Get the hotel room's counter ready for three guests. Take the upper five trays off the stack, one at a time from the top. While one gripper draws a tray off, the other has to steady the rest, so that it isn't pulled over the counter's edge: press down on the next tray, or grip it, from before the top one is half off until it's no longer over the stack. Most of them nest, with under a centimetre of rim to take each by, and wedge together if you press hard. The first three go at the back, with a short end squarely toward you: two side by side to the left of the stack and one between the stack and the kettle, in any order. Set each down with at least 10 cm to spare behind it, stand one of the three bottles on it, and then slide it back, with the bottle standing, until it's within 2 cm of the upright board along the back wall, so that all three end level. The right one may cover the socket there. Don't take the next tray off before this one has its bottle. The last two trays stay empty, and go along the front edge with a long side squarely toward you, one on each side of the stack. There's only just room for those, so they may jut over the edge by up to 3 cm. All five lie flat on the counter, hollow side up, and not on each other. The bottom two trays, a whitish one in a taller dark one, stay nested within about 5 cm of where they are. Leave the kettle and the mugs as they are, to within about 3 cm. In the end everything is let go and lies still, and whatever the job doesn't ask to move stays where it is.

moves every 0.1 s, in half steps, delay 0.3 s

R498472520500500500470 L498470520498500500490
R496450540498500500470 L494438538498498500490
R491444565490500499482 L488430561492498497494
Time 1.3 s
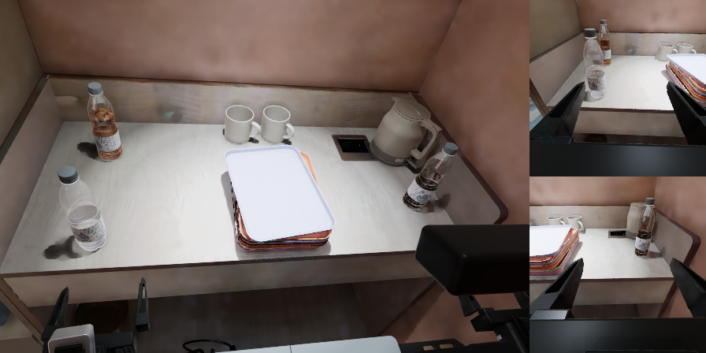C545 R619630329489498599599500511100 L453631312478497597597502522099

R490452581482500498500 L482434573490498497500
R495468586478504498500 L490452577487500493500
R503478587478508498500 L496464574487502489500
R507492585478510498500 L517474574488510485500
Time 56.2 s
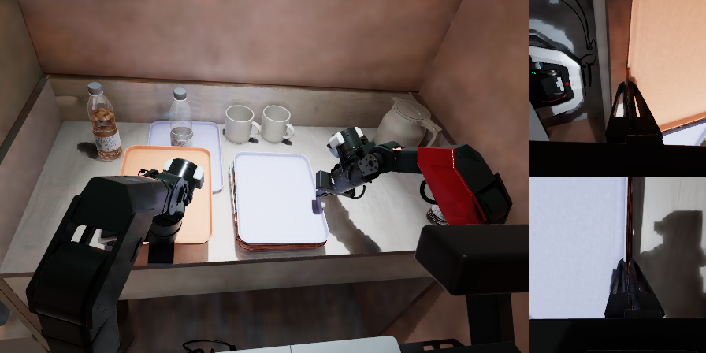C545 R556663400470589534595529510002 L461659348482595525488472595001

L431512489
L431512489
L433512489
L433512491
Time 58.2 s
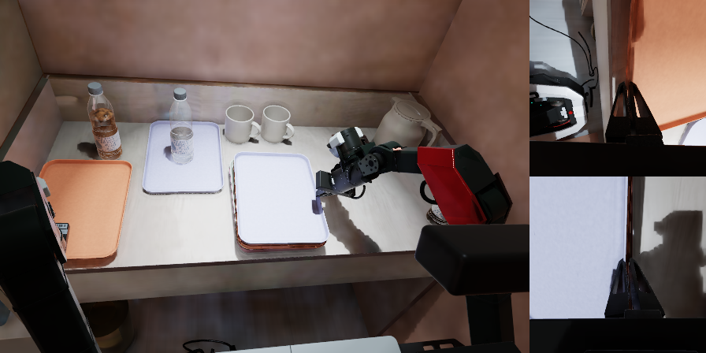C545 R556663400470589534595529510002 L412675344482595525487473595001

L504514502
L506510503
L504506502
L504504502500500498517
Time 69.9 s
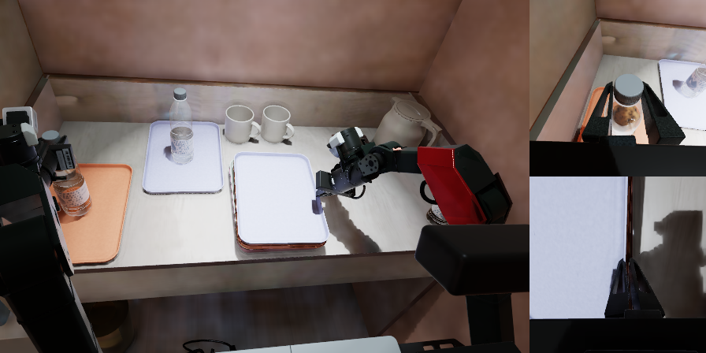C545 R556663400470589534595529510002 L406625385471527592595500530031

L502514500498500500529
L502508502498500500529
L502514500494500497520
L502530498490500495500
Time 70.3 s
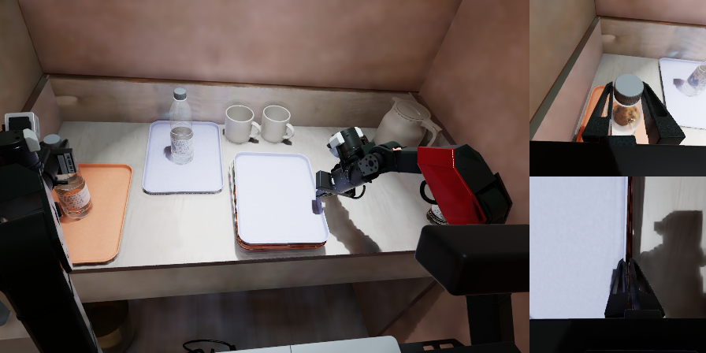C545 R556663400470589534595529510002 L406626385471525592595501530039

L500534498491500493500
L500534496491500493500
L502524498494500495500
L502516500
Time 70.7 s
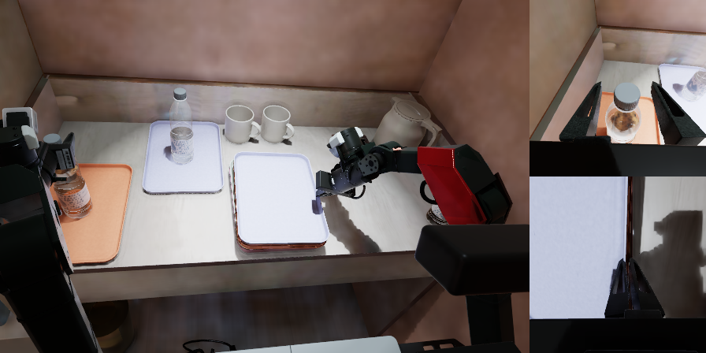C545 R556663400470589534595529510002 L405624385470523593595501530059

L502510500
L500504498
hold
hold
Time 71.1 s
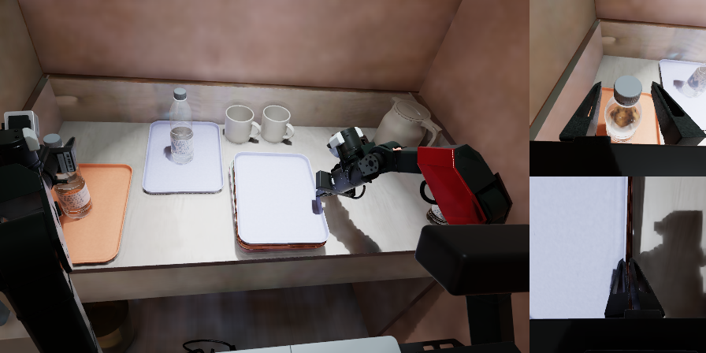C545 R556663400470589534595529510002 L406626385471526592595500530059

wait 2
L506500479488502497531
L514500457478504496531
L516496441470504495518
L515496435468504495500
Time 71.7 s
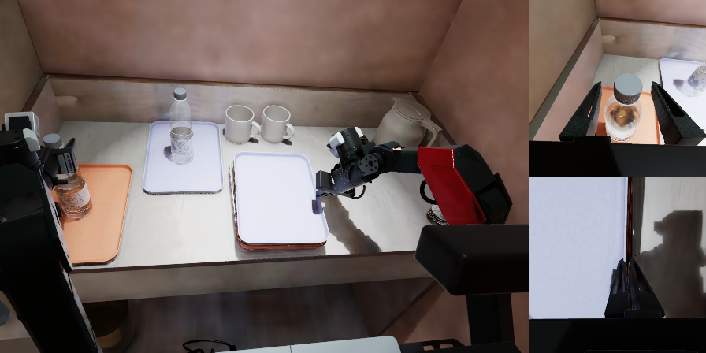C545 R556663400470589534595529510002 L406629384472531591595500530071

L515514437465504492500
L510528439465504490500
L508538444465504490500
L506546446465504490500
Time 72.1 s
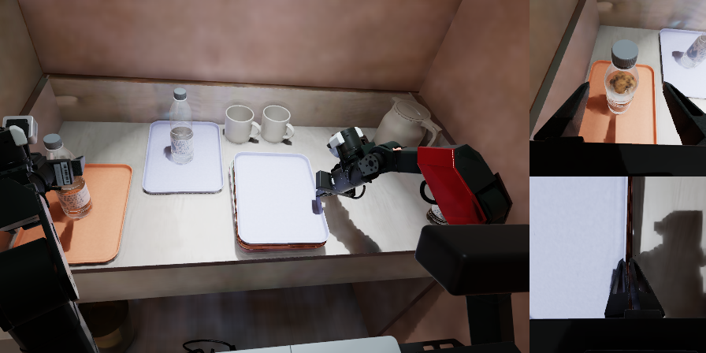C545 R556663400470589534595529510002 L410631372476552582596502527089

L505550450465504492500
L503554452465504492500
L501556452465504492500
L501556454467502493500
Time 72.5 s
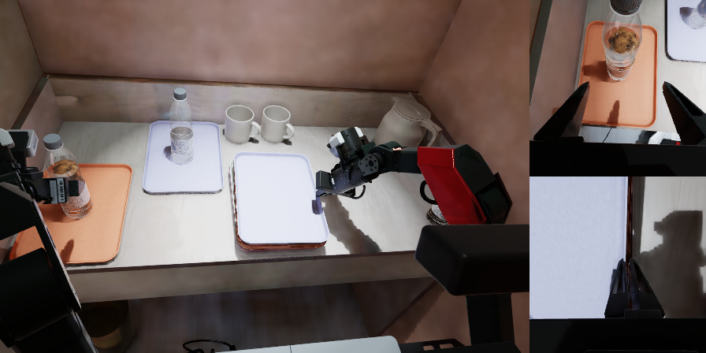C545 R556663400470589534595529510002 L412639361483571568597502522089

L501556454467502493500
L503556452465504490500
L503556452465504490500
L500550458469504493500
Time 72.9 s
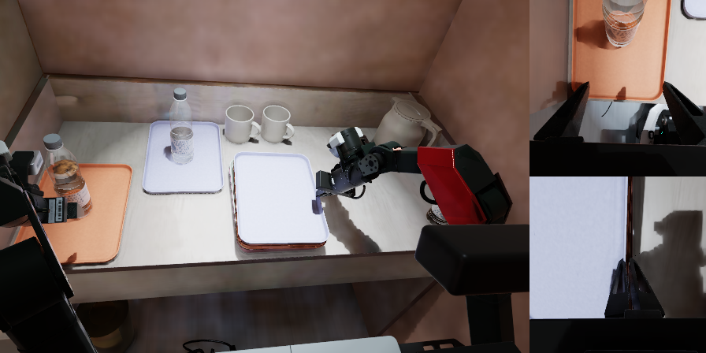C545 R556663400470589534595529510002 L413650352488586549598502519089

L501534472478502496500
L500528478482502496500
L500526478484502496500
L500524480484502496500
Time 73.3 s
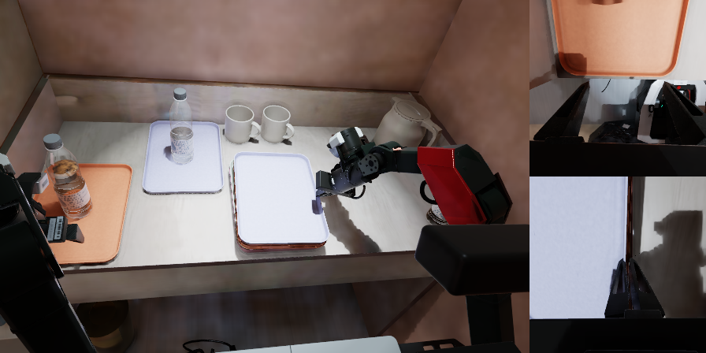C545 R556663400470589534595529510002 L414660343494595531599501516089

L500520482488502497500
L499514488492502499500
L497512490492500499500
L499512490492500499500
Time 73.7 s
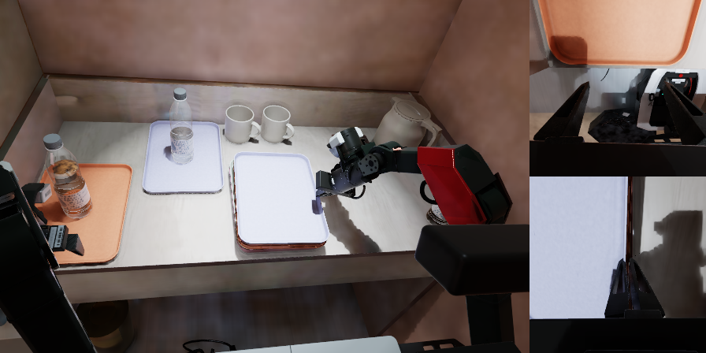C545 R556663400470589534595529510002 L414664340497598522599500515089

L499514488492502499500
L499512488492502499500
L501512490492502497500
L501506494
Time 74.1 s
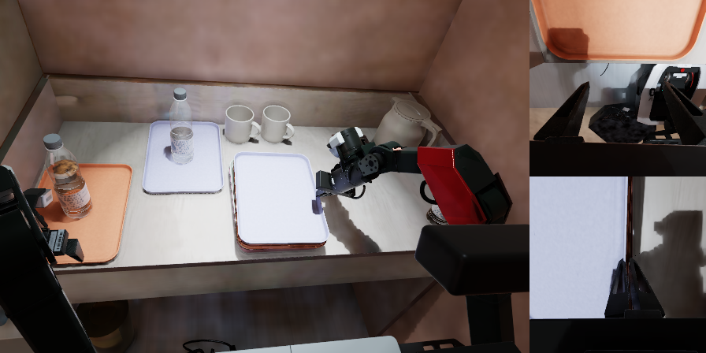C545 R556663400470589534595529510002 L414666338497598517599500515089

L498502498
hold
hold
hold
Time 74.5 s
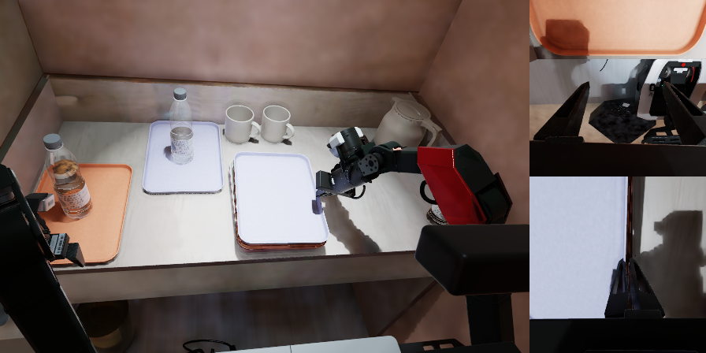C545 R556663400470589534595529510002 L414668337499599514599499514089

hold
hold
hold
L499526506
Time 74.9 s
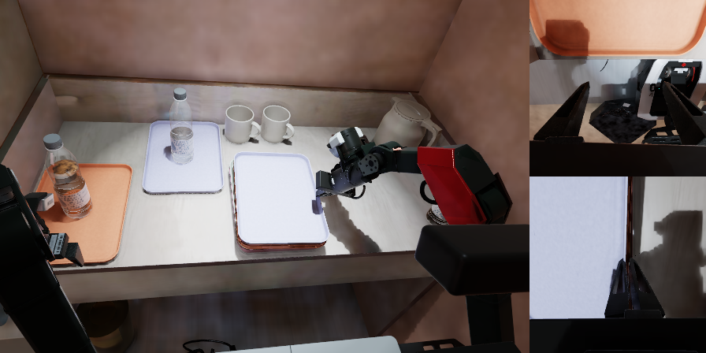C545 R556663400470589534595529510002 L414668337499599514599499514089

L499552512500498502500
L500558518
L502550524
L499526530
L497510530
L499500534
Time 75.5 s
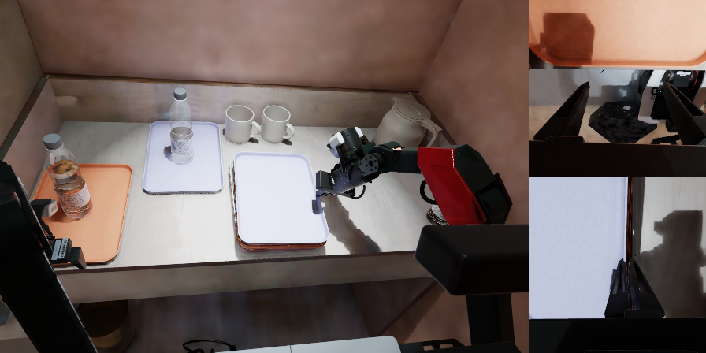C545 R556663400470589534595529510002 L413677339498599513599500515089

L500498536
L499498546508500501500
L499498550510502501500
L500498562518500504500
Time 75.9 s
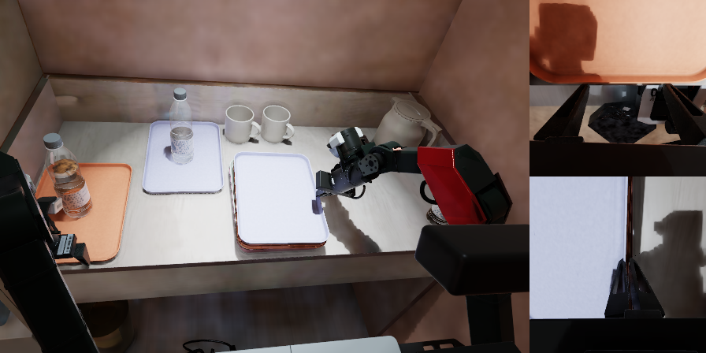C545 R556663400470589534595529510002 L413678344498599512599500516089

L498498574524500504500
L498496578526502505500
L496498574526502503500
L494498576524502502500
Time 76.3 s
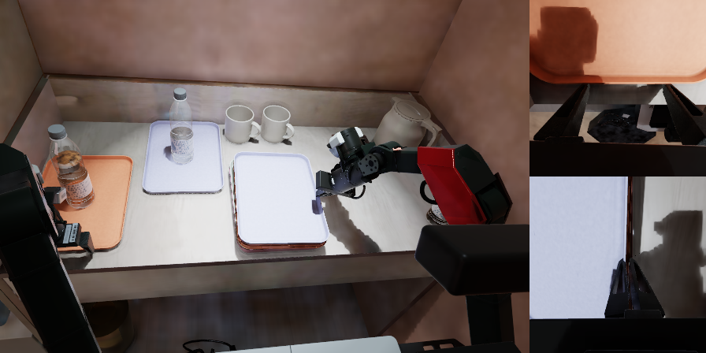C545 R556663400470589534595529510002 L412679354496598520599501516089

L492496576520500502500
L492496578514502501500
L492494580508502501500
L492494580
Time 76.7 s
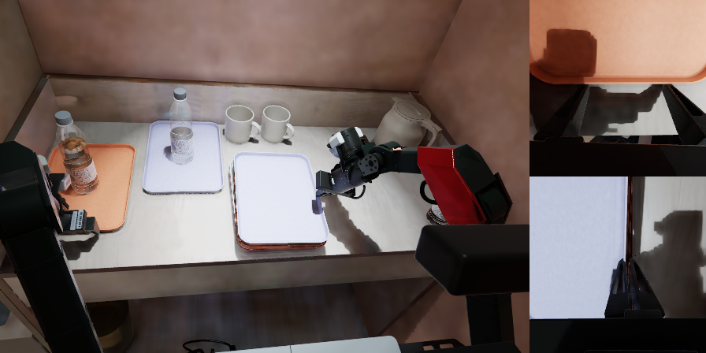C545 R556663400470589534595529510002 L410679366494594533599500517089

L492494574
L495494552
L495494544
L496496538
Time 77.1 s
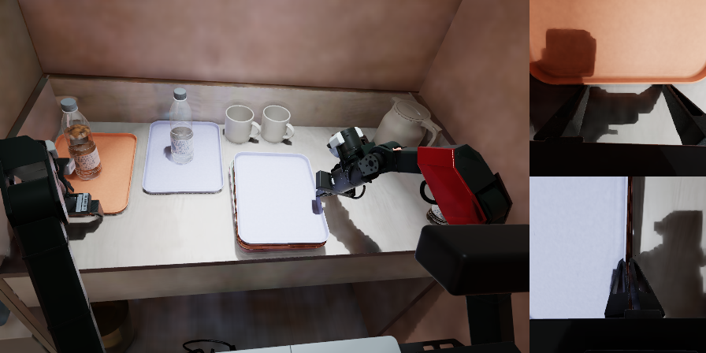C545 R556663400470589534595529510002 L409679379495594535599499516089

L496494542
L496494538
L499494528
L500494524
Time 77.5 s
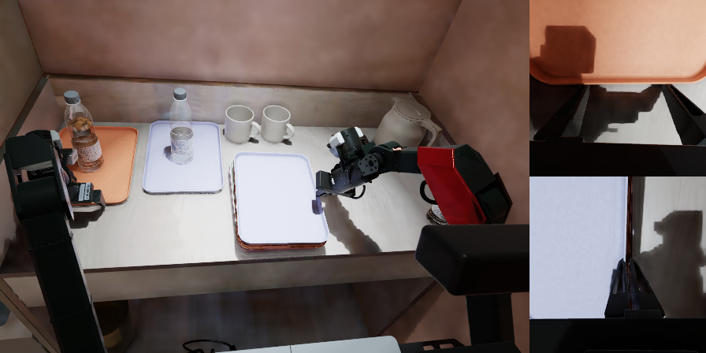C545 R556663400470589534595529510002 L407679385495594535599499516089

L502496522
L500496524
L500496524504502502500
L500496522
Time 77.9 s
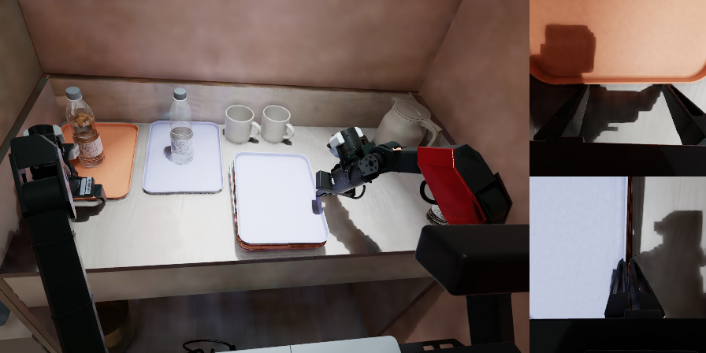C545 R556663400470589534595529510002 L407679389495594535599499516089

L502494516
L503494512
L505496509
L505496509
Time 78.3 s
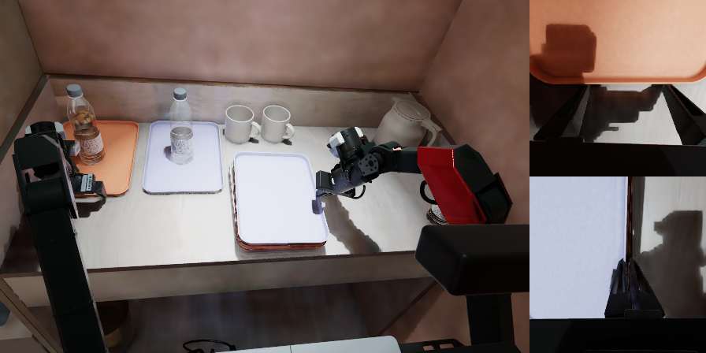C545 R556663400470589534595529510002 L406679391494593535599500516089

L503496508
L503496508
L503496506
L501496506
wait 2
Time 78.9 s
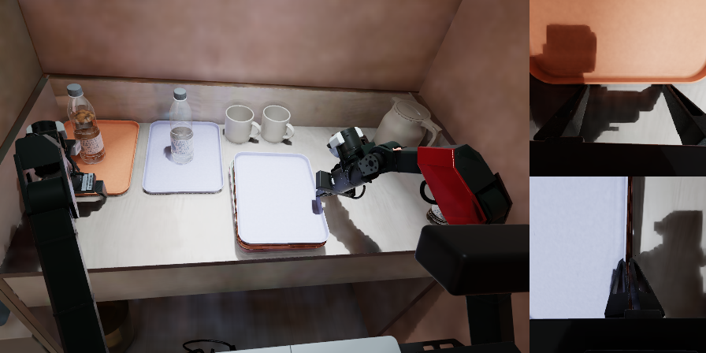C545 R556663400470589534595529510002 L406679392494593536599500515089

hold
hold
R502476500500500502499 L507470489502500498500
R504454500500500504499 L512438477
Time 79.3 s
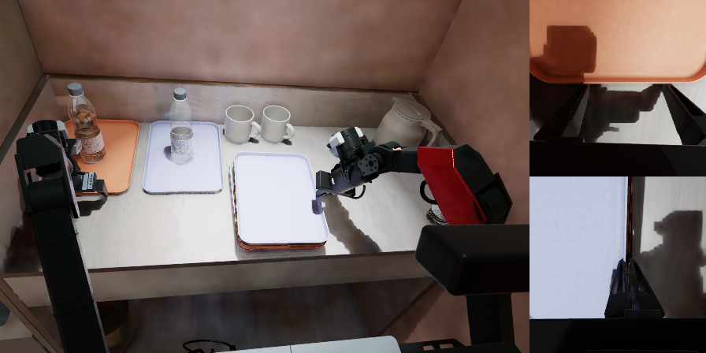C545 R556663400470589534595529510002 L406679392494593536599501515089

R524456498 L533430475504500498500
R544458506503500506499 L552442481506500499500
R543470510504502504499 L550472485
R555476510 L554484487500504498500
R566484507 L558482488
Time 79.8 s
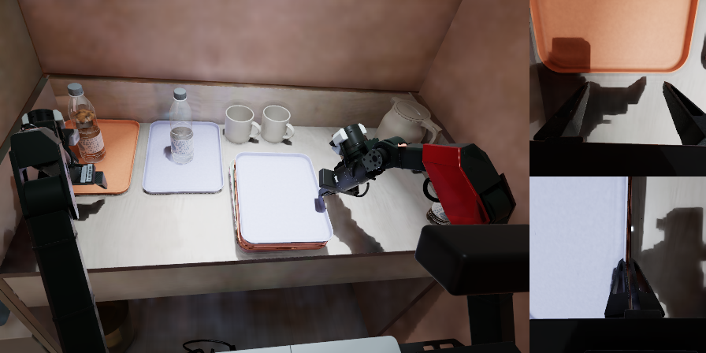C545 R558659399468589532595530511002 L411666391493591541599500516089

R574486508 L566478489500500498500
R575482512 L571474493502502500500
R547482509 L569478493502502500500
R522484504 L569480491502500500500
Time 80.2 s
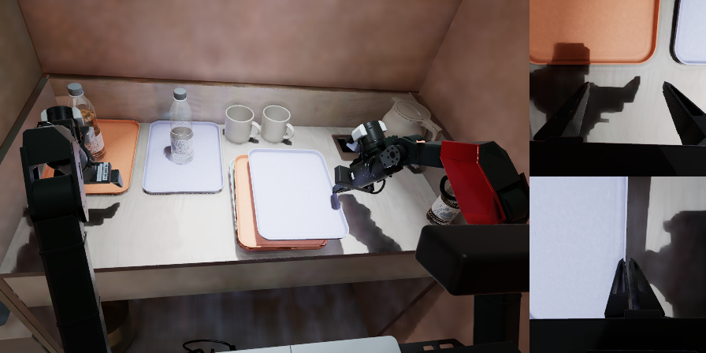C545 R569658400468589532595530511002 L423662390496591542599498514089

R504486500 L567480491
R498488500 L569480491502502500500
R498488500 L569480493
R498490500 L567480493502500500500
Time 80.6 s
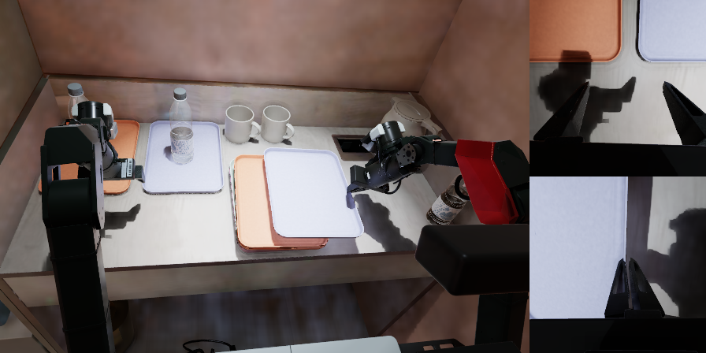C545 R576658402469589533595530509002 L436658389496589545599498514089

R498492498 L567480493502500500500
R500494498 L567480491502502500500
L567478493
L565480493502502500500
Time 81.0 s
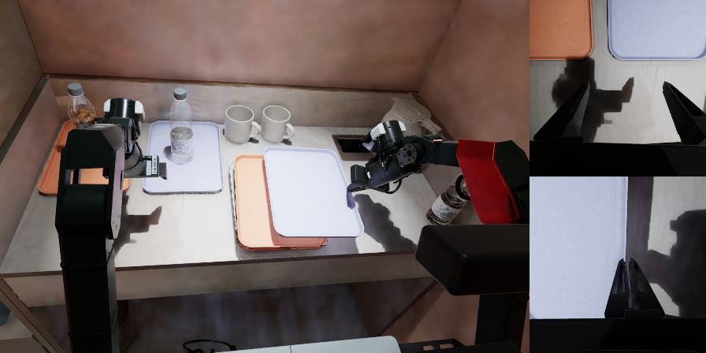C545 R576657401468589533595531509002 L450653389496588547599496514089

L567480493
L565478495502500500500
L567476495502500500500
L567476495504502500500
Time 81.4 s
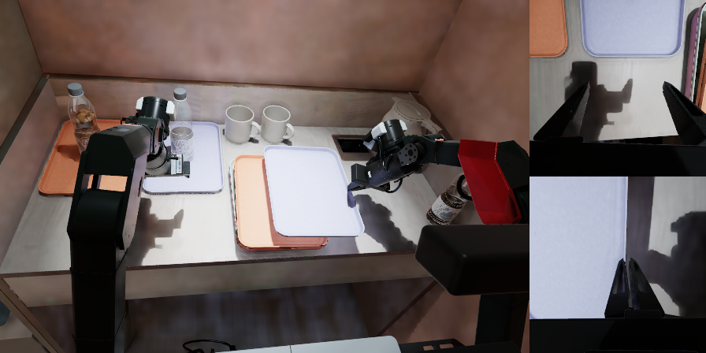C545 R576656401468589534595531509002 L463649389497587549599496513089

L567476495
L565478495502502500500
L565478497502500500500
L565480497502500500500
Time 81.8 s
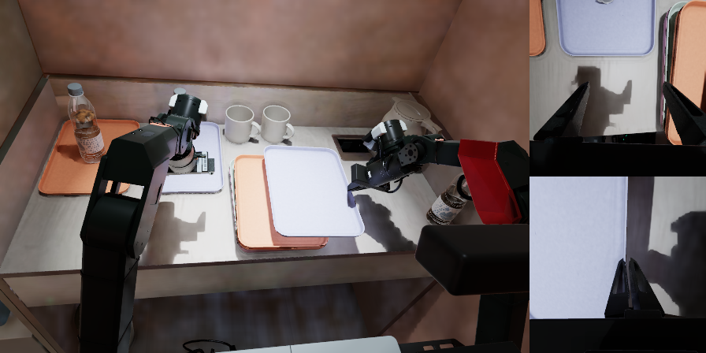C545 R576656401468589534595531509002 L476644389498586552599495512089

L567480497504502502500
L567482497
L567480495502502500500
L562480498
